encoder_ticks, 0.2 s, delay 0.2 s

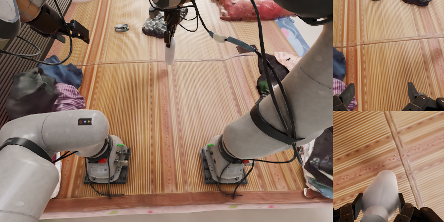R joints 15 13 11 -113 -1 127 -46, 543 -24 226, 0 5 -100, 94 -33 -1, 62. L joints 7 -64 3 -164 -2 127 12, 345 335 380, 45 -1 -89, -4 -100 0, 89. Camera -96 -6 712, 41 0 -91, 0 -100 0
2219,2198,2173,767,2042,3490,1529,62,2128,1325,2084,178,2020,3495,2183,89

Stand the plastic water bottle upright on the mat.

2240,2263,2177,797,2040,3503,1575,22,2128,1325,2084,178,2020,3495,2183,89
